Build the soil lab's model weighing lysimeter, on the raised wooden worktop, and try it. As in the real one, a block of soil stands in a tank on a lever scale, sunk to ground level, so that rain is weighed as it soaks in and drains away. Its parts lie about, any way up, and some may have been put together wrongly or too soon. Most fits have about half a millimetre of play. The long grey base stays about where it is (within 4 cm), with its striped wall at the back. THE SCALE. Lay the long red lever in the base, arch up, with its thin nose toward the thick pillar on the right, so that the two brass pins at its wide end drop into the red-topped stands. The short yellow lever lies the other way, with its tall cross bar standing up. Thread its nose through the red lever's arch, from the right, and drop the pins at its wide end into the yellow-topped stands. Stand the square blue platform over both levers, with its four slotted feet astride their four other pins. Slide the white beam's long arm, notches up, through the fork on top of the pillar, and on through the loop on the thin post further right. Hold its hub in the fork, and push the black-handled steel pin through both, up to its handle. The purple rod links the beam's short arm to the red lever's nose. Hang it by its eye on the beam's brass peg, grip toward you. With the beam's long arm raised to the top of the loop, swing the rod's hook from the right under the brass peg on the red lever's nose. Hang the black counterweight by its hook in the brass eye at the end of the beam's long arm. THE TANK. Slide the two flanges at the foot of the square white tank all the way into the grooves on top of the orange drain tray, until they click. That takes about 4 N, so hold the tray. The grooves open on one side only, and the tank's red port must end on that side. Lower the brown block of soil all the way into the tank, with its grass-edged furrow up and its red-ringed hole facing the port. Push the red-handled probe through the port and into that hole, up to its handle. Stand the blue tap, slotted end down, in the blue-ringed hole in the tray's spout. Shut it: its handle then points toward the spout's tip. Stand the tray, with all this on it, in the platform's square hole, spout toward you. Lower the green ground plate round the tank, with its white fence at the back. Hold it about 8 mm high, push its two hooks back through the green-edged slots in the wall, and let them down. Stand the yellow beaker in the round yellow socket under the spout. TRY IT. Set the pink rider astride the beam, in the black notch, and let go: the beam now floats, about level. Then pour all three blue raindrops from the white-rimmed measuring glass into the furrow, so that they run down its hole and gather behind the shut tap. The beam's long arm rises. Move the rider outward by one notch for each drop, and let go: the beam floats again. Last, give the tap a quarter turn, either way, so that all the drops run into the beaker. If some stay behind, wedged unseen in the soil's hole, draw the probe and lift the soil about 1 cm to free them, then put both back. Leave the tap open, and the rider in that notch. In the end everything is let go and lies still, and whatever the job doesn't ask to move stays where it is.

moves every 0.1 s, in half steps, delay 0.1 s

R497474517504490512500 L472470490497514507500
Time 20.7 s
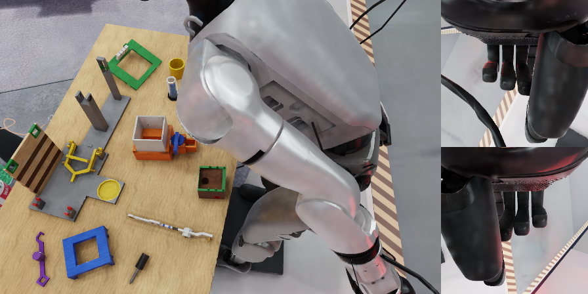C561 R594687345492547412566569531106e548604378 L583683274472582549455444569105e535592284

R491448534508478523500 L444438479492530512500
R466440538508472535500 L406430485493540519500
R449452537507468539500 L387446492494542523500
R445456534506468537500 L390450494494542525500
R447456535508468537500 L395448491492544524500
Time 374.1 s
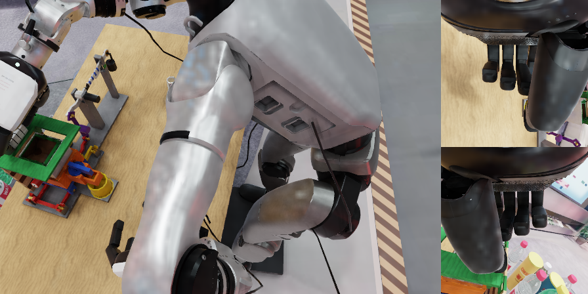C561 R404631331467594502469491405042e466597386 L462656294457508590578453542058e489578261

R504522501
R504516499
R504512499
R504512501
R504508499
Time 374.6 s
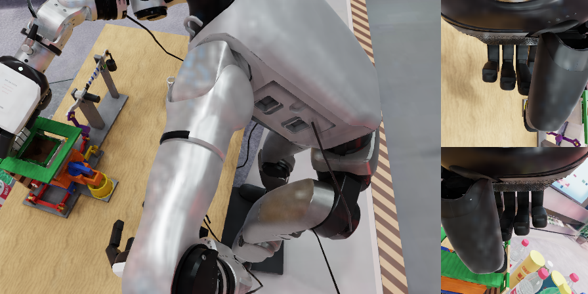C561 R404633331468595502469492405042e466598386 L462656294457508590578453542058e489578261

R504508499
R504508499
R502506500
hold
hold
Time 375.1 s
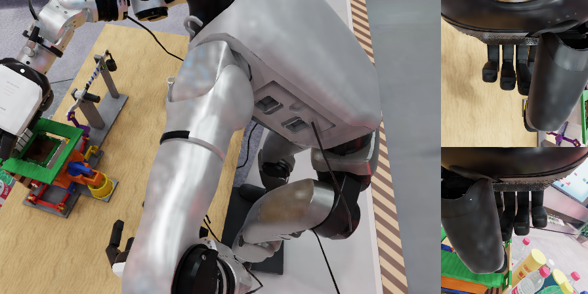C561 R404634331468595503469492405042e466598386 L462656294457508590578453542058e489578261

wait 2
R498500500
R496502501
R494504503500500498490
R492502503
R494500503
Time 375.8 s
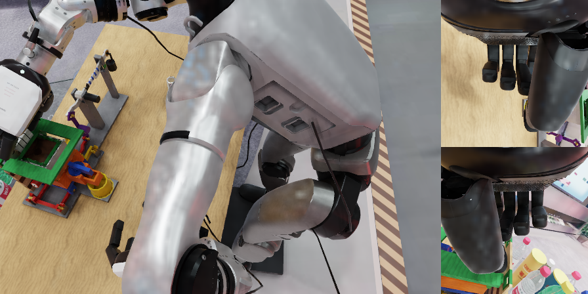C561 R404635331469595502468492406042e466598385 L462656294457508590578453542058e489578261

hold
hold
R498496500
hold
hold
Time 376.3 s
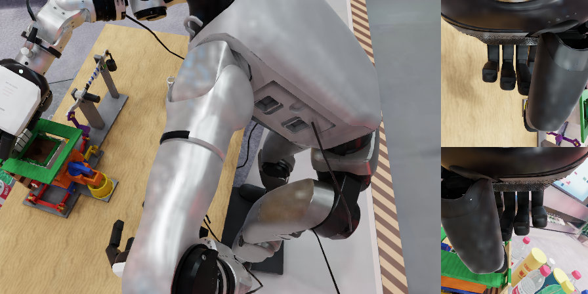C561 R403635331469595502468492405042e466598385 L462656294457508590578453542058e489578261

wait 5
R500498500
R498496500
R496498501
R496498501
R496500501
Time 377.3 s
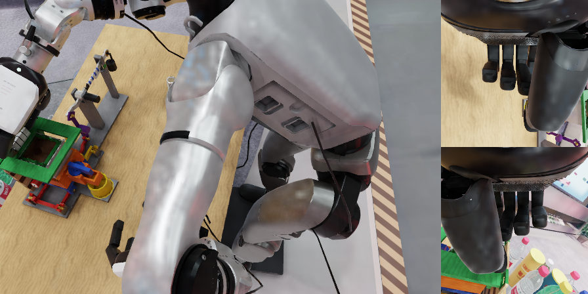C561 R403634332469595502468492405042e465597385 L462656294457508590578453542058e489578261

R496500501
hold
hold
hold
hold
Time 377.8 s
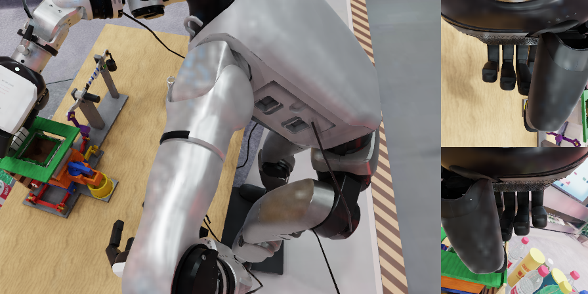C561 R402634332469595502469492405042e465596385 L462656294457508590578453542058e489578261

R498500498
R496500501
R492500501
R492500501
R492502503
R492502503
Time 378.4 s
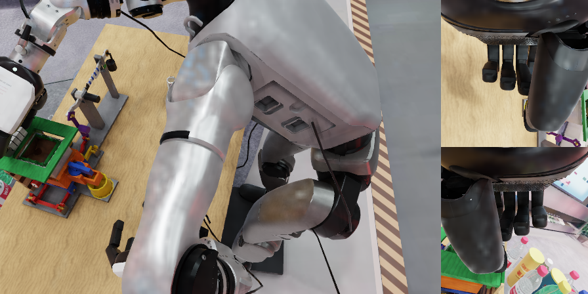C561 R401634332469595502468492405042e464595384 L462656294457508590578453542058e489578261

R494504503
R498506500
R500508500
R500506500
R500508500
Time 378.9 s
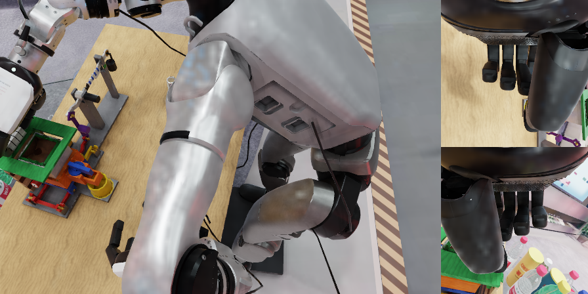C561 R400635332469595502469492405042e464595384 L462656294457508590578453542058e489578261

R500510500
R500512500
R500512500
R500500500
R500500500500500500490
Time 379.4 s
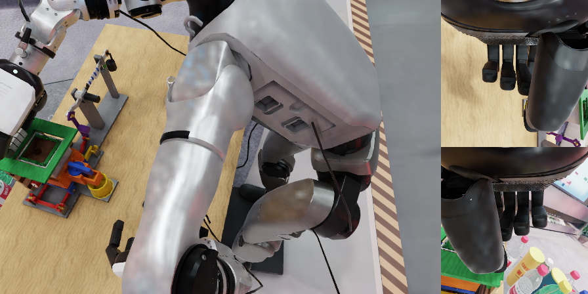C561 R400636332469595503469493405042e464595383 L462656294457508590578453542058e489578261

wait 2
R500502500
R500504500
R500506500
R500508500
R500500500
hold
R502500500
hold
R502500500
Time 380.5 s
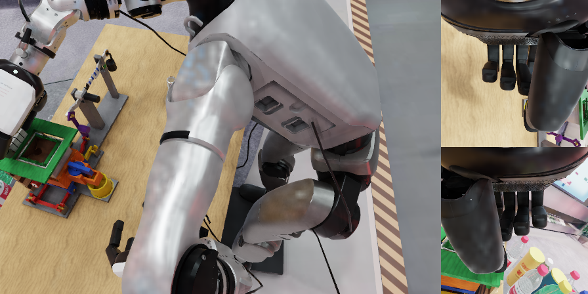C561 R400636332468595503470493405042e464595383 L462656294457508590578453542058e489578261

R504502499
R504504497
R504504497
R504506499
R504506499
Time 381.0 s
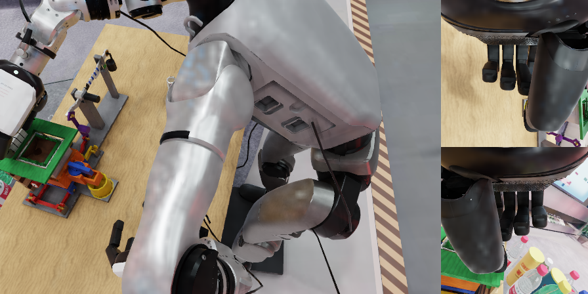C561 R400636332468595503469493405042e464596384 L462656294457508590578453542058e489578261

R506506499
R504506499
R504504497
R504506499
R504506499
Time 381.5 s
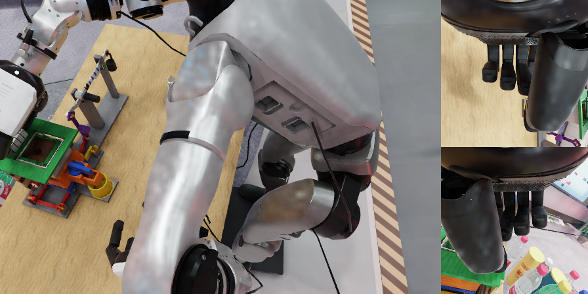C561 R400636332468595503469492405043e464596384 L462656294457508590578453542058e489578261

R504504499
R504504499
R504504499
R504504499
R502504500
R502504500
R502504500
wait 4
R502504500
R500504500
R500504500
R502504500
R500500500
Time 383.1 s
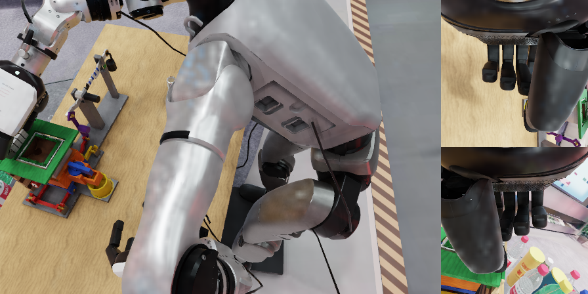C561 R400637332468595502469492405043e464596384 L462656294457508590578453542059e489578261

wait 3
R500500500500500500532
R500500500500500500532
R500500500500500500526
R494496503498502502507
R493496505500502502505
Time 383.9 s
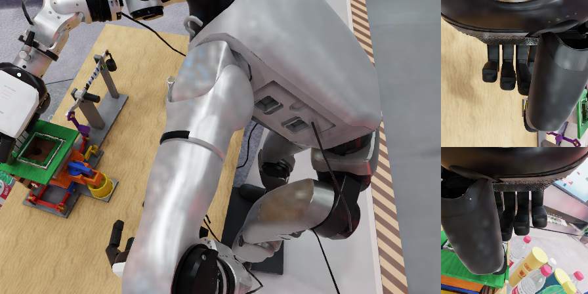C561 R401637331469595502470492405060e464596383 L462656294457508590578453542059e489578261

R494494503
R494496503
R496482503
R500468502
R508448497498502500500
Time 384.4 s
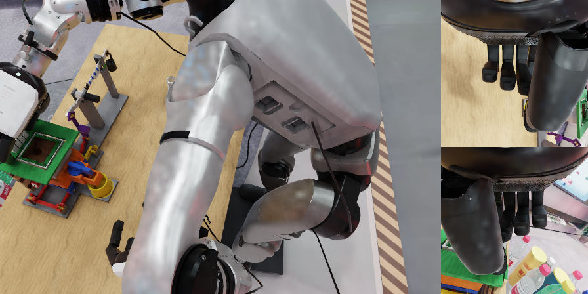C561 R401637332469595504469494405060e465597384 L462656294457508590578453542059e489578261

R511432492494500501500
R535446504485504494500
R560468518476510488500
R555478515474510488500
R555476513472512490500
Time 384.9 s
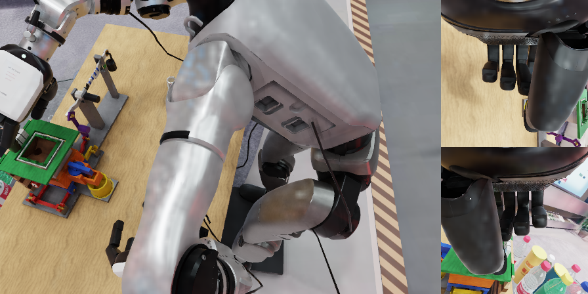C561 R410631336476597497463488408060e470601390 L462656294457508590578453542059e489578261

R558484521472516488500
R550488520476514492500
R550486518474516492500
R557492523474520490500
R548496520478516491500
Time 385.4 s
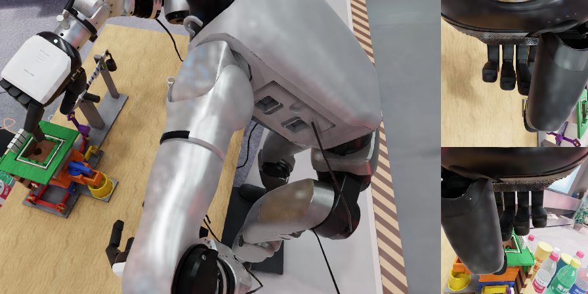C561 R423633341485597483450478416060e482610397 L462656294457508590578453542059e489578261

R546492521479518493500
R555502525478522489500
R548502520482518491500
R544496521481520495496
R555506523480524491500
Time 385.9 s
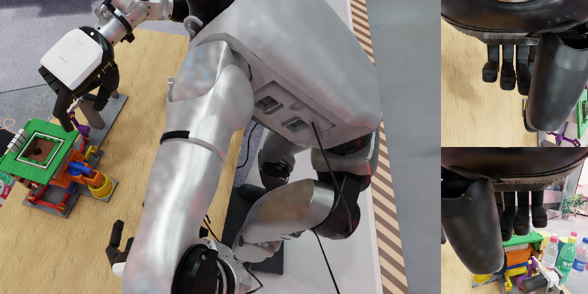C561 R433634346488595472437471428061e500616401 L462656294457508590578453542059e489578261

R548510520485520492500
R544502521485522496500
R553510524483524493500
R548512520487520492500
R546506521489520496500
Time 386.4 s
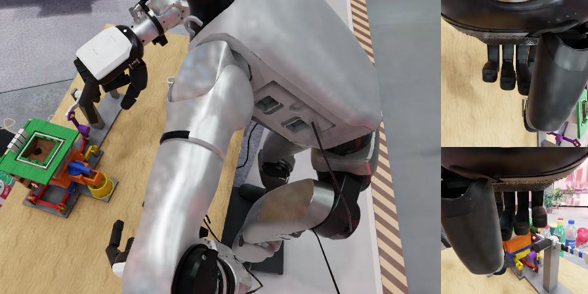C561 R446639353490591461421469447061e520615400 L462656294457508590578453542059e489578261

R559514523487524492500
R554516517488520492500
R550512518489520494493
R560514518488524492493
R557516513490520491500
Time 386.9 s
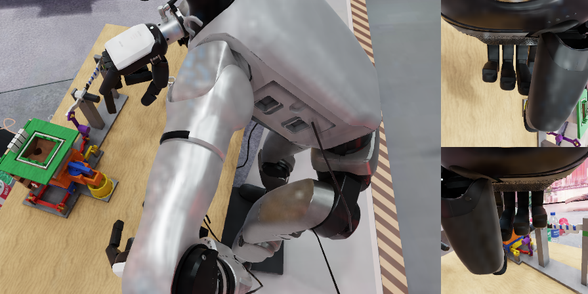C561 R458644359489588455409472468056e537609395 L462656294457508590578453542059e489578261

R557512513491520493500
R563514514488522492500
R562516510490518489500
R560516510490518489494
R569522515490522488494
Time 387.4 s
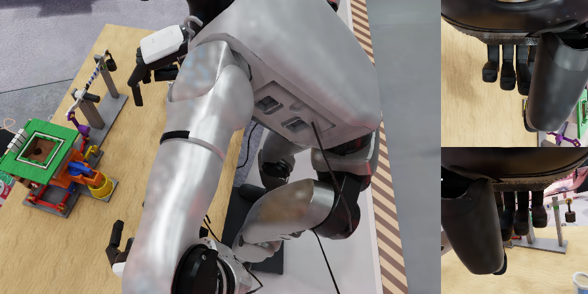C561 R467646364484586452405474484053e549600388 L462656294457508590578453542059e489578261

R569524513489520486500
R567522513490520488500
R573522514489522486500e526448461
R573522512489522484500e522452462
R573522514491522485494
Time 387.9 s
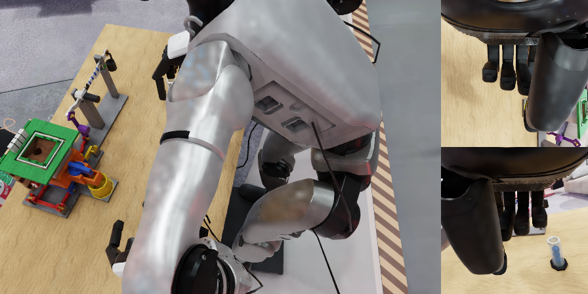C561 R480651370481585451402482506051e555590382 L462656294457508590578453542059e489578261

R578524515491522483494
R578526517491522483500
R578526519493522483500
R581526523493524481500
R583528525495526481500
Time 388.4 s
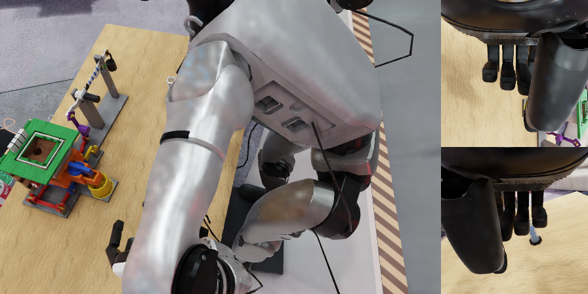C561 R494656377479586453404490525044e557584377 L462656294457508590578453542059e489578261

R563520514493518485500
R555516511496514487500
R554514509496512487500
R557514511497512484500
R552514508498510486500
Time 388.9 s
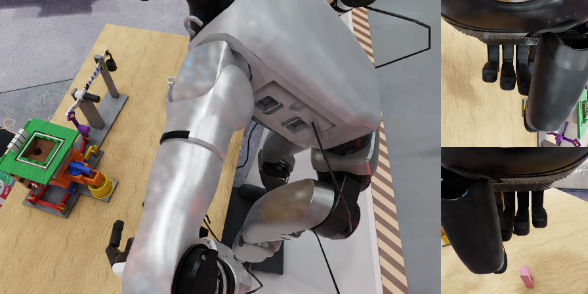C561 R501659381479587455406494533044e558582376 L462656294457508590578453542059e489578261

R548510506496510487500
R545510503496508488500
R541508501496508488500
R541508501496506488500
R541506501496506488500
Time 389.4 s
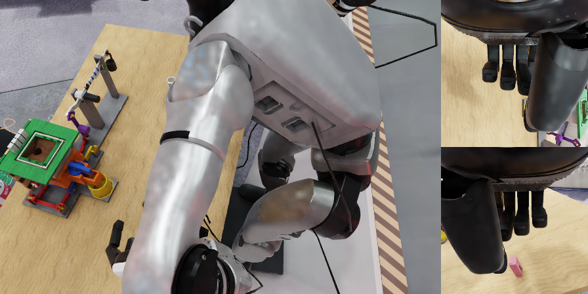C561 R505661384479587456408497538044e558581375 L462656294457508590578453542059e489578261

R543506501496506488500
R536504496496504490500
R534504494496504490500
R531502493496502490500
R529502491496502490500
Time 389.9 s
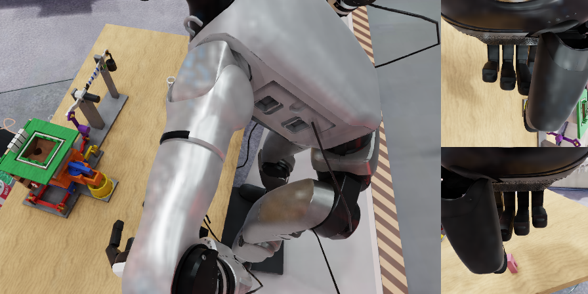C561 R506662385479588457408498540044e558581376 L462656294457508590578453542059e489578261

R529502491496502490500
R529502491496502490500
R521502490497500492500
R511500494
R507500495
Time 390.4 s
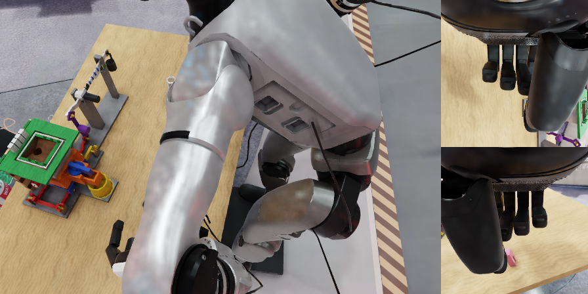C561 R510662384482588456409501541044e558580375 L462656294457508590578453542059e489578261

R504500497
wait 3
R500506500500502500500
R500512500
R500522502
R502528502
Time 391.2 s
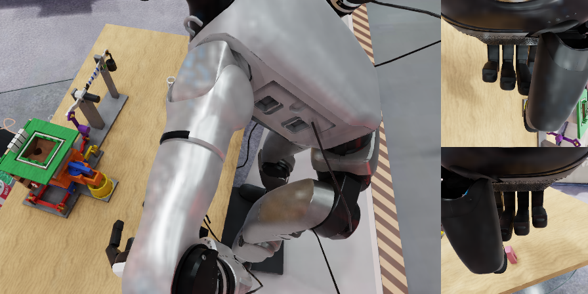C561 R510663384481587455409502541044e558581375 L462656294457508590578453542059e489578261

R504524501
R504520501
R502518502
R500520502
R502516502
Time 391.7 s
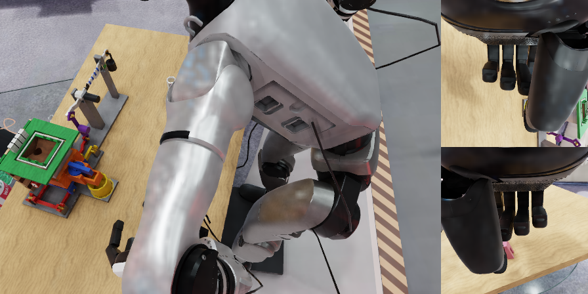C561 R510667384481587455409502542044e557584376 L462656294457508590578453542059e489578261

R502516502
R502518500
R500514500
R500508500
R500504502
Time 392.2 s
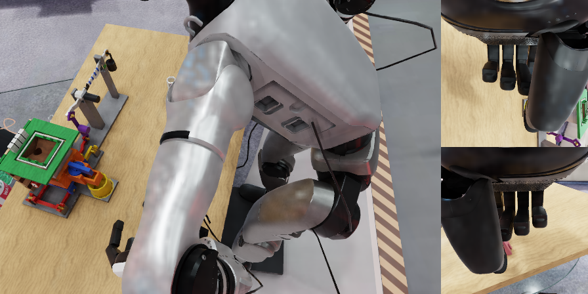C561 R510669384482587455409502542044e557586376 L462656294457508590578453542059e489578261

hold
hold
hold
hold
hold
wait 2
